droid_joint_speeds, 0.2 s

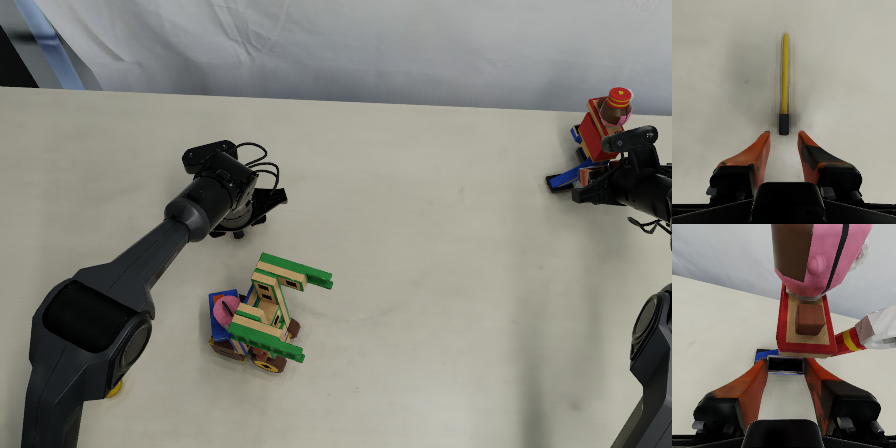R joints -32 139 -102 54 36 -82, 568 -442 72, 68 22 -70, 31 -95 1, 49. L joints -27 130 -100 11 56 -50, 462 140 55, 24 10 -97, 36 -93 -1, 36. Camera -17 -42 989, 46 2 -89, 4 -100 0

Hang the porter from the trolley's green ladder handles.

[-0.01, 0.00, 0.01, 0.05, 0.01, -0.04, 0.94, 0.00, 0.00, 0.00, 0.00, 0.00, 0.00, 0.65]
